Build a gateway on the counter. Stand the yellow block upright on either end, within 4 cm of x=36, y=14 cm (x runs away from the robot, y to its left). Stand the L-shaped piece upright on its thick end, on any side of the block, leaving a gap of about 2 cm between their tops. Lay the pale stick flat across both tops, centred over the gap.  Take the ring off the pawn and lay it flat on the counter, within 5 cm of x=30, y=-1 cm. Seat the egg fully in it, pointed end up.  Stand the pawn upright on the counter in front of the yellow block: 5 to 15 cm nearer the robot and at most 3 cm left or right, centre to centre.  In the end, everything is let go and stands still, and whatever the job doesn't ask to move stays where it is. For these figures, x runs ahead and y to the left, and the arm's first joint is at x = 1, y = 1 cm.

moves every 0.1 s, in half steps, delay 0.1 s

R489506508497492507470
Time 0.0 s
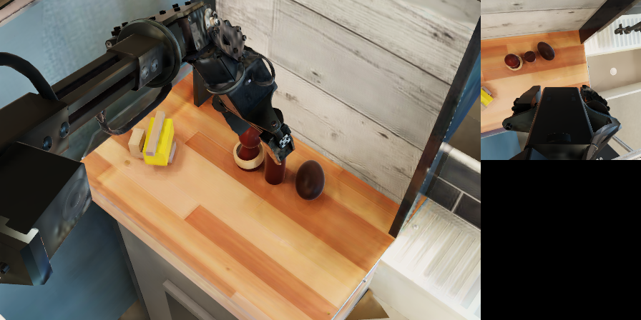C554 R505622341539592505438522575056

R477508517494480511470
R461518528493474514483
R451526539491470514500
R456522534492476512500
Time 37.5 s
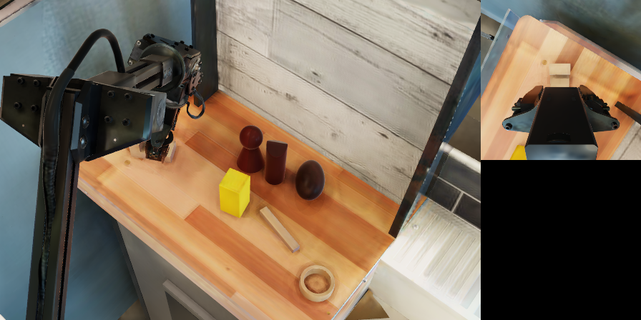C554 R470662371474596506480501402049

R487518498
R487508498498496500460
R487504498498496500460
R488502500500496500466
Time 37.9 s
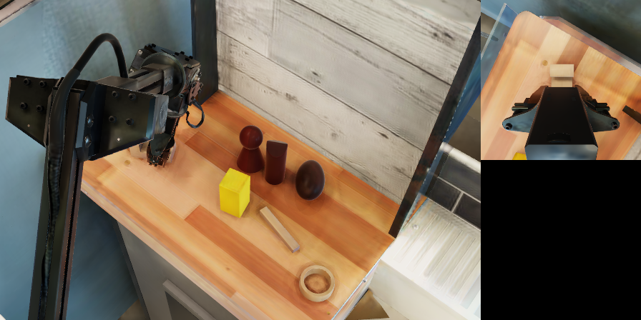C554 R470666370473596505480500402028

R490500500500496500473
R490500500500496500473
R490500500500498500473
R495490497
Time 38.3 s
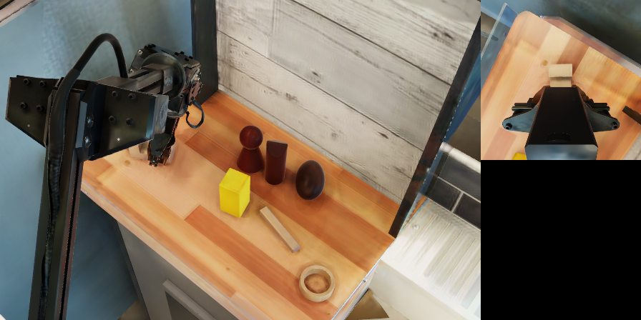C554 R470666370473596505481500402028

R503482495498500498490
R509458496498502498490
R515442493498504498490
R514450499
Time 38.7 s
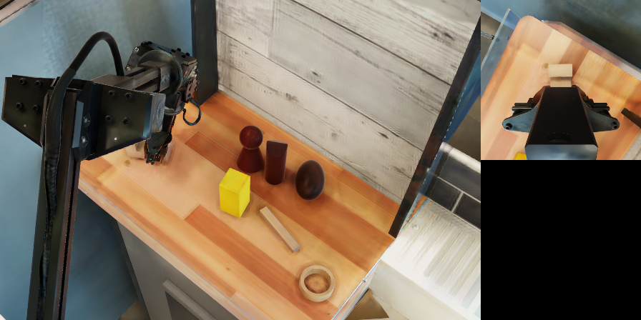C554 R469661370473596505481499402028

R511476502
R507492496
R507494496
R507494496
R505494497
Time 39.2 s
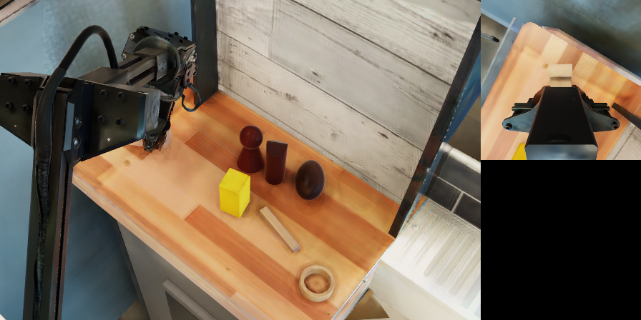C554 R469659371473596505481500402028

R505496497
R504494499
R504498499
hold
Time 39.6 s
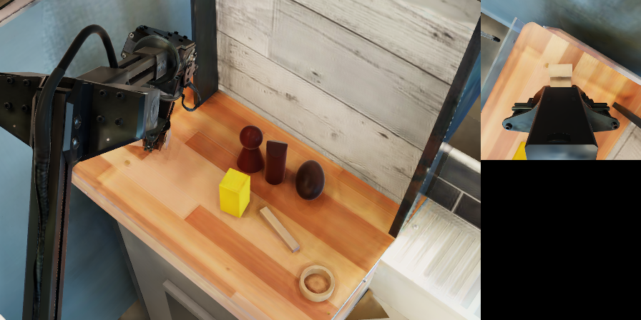C554 R469658371474596505481500402028

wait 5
R500494500495502487490
R502490498491504475490
R496484499492500469490
R493484497491498465490
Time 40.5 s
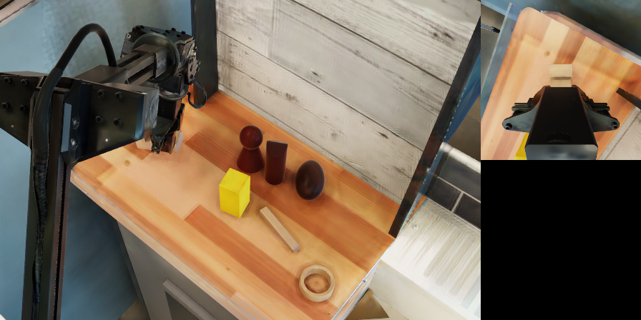C554 R474658368486599500475497403028

R489486494488498464490
R490490492486498464490
R494490493489498466490
R496492491489498466490
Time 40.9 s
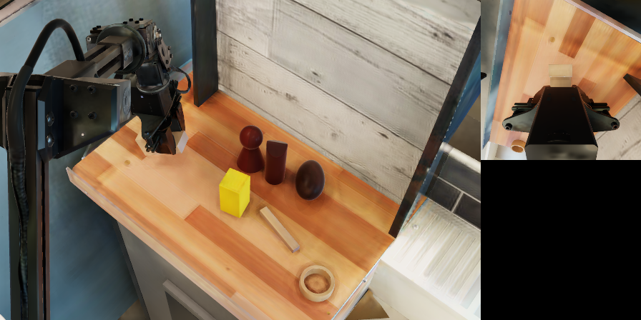C554 R476655366513599490472494404028

R501494485489498466490
R503498485489500466490
R505500483486500464490
R506502480486500464490
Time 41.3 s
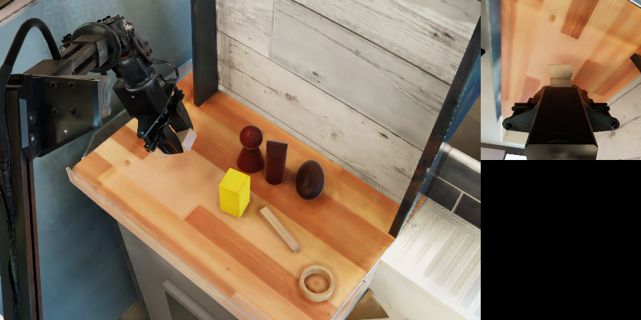C554 R480651363541589482467496406028

R506506478485500464490
R506510478485500464490
R506512480485500464490
R506514480485502464490
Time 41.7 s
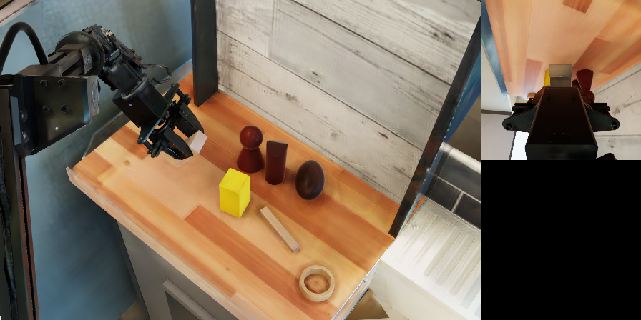C554 R484650359560576474464497407028

R504516481485502464490
R505516483485502464490
R501518485485500464490
R500522488485500464490
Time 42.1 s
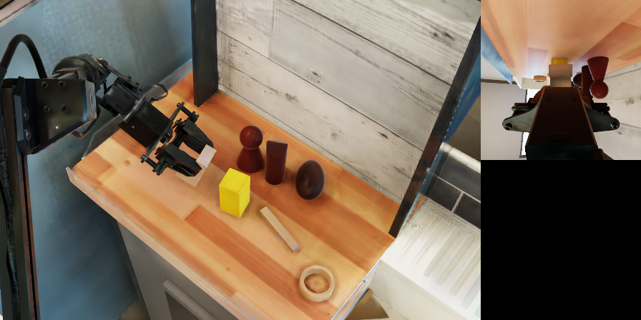C554 R488652354578551463458497409028

R496522493485502464490
R495522495485502464490
R491526498490500480490
R490528500494498493490
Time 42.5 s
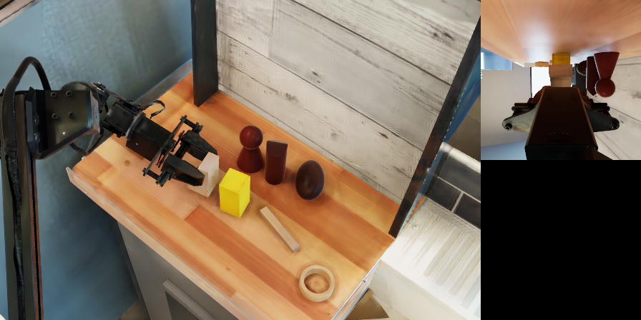C554 R489653352585531457455499411028

R492522500
R492522500
R492518502498496498490
R492510502
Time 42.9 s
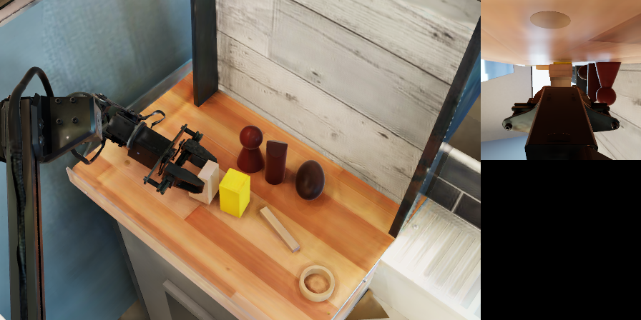C554 R489657352585528456455499411028

R492508502
R490506502
R490506502
R490506502
R494506501
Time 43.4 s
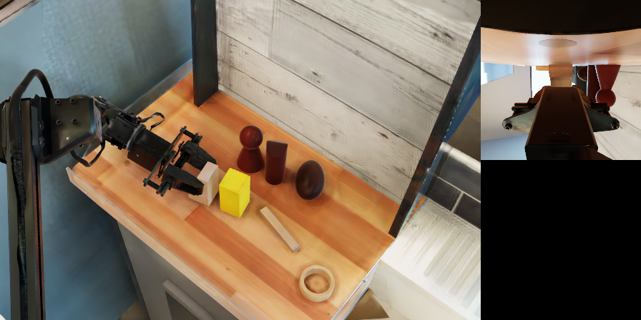C554 R489657352586528457456499410028

R498504502
hold
hold
hold
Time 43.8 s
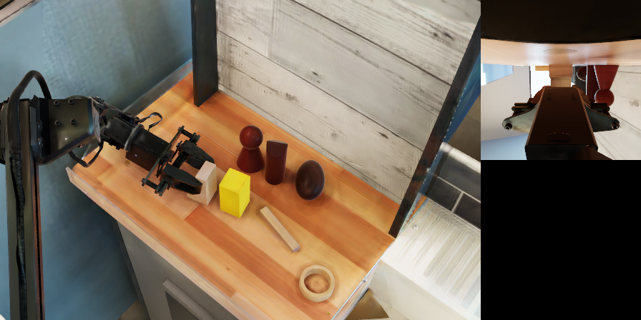C554 R488657353586527457456499410028

hold
hold
R500500498500502500518
R498500498500500500518
R498502500498500500514
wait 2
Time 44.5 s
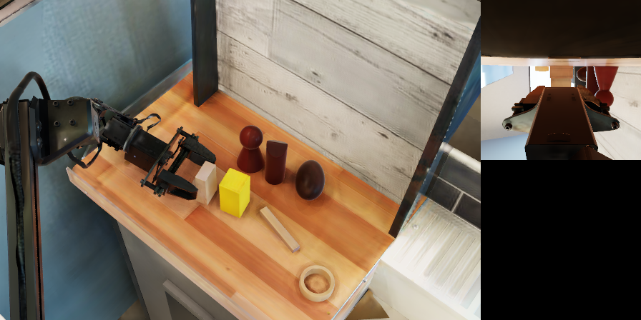C554 R488658353586527458456499410044

hold
hold
R495484503
R487472507500502502500
R472450514
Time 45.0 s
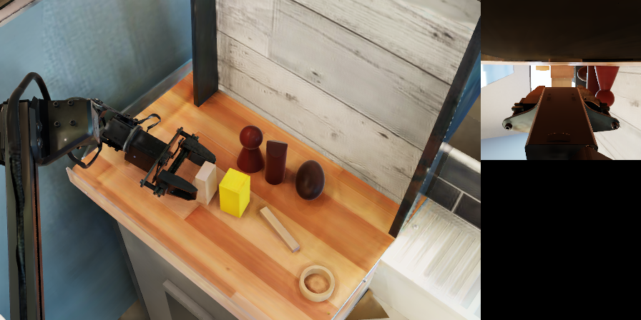C554 R488657352586526457456498410044

R461430520
R471448518505498503500
R486480509505498503500
R496494501
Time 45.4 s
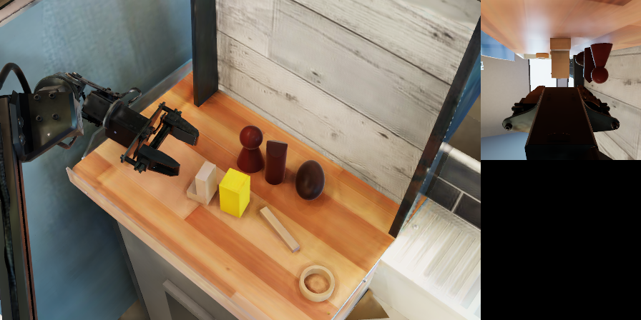C554 R483648355587526458457499410044

R500496500
hold
hold
R502496500
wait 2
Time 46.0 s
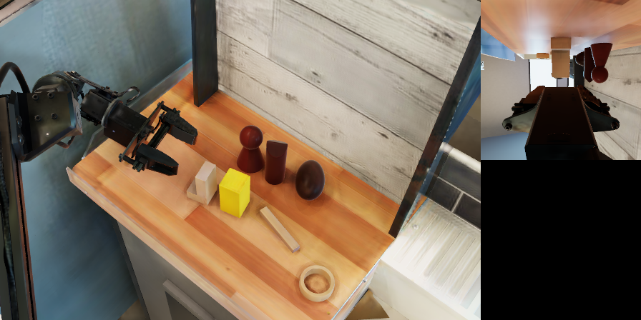C554 R482648355587527458457499410044

hold
hold
R515492503504502509511
R528484507506502517511
